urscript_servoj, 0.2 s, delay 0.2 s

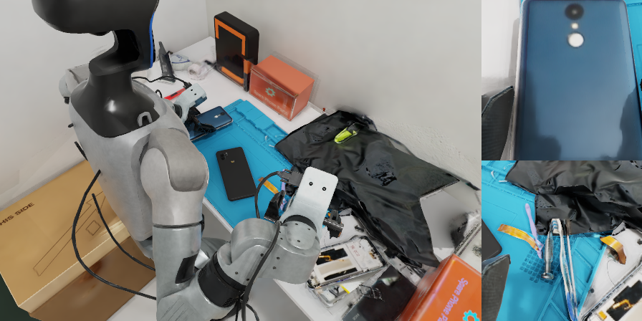R joints 28 -38 -69 -47 35 67 68, 163 -271 180, 73 36 -58, 41 -91 -4, 82. L joints 1 59 -31 -45 -70 28 53, 229 135 32, 73 -9 -68, -13 -99 0, 75. Camera -104 -393 661, 40 45 -80, 75 -66 0
servoj([0.4954, -0.6600, -1.2097, -0.8287, 0.6027, 1.1760, 1.1899]) # right
rq_move(0) # right
servoj([0.0114, 1.0282, -0.5428, -0.7825, -1.2297, 0.4968, 0.9174]) # left
rq_move(23) # left

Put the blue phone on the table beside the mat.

servoj([0.0078, 1.0239, -0.5341, -0.7939, -1.2248, 0.4924, 0.9314]) # left
rq_move(153) # left
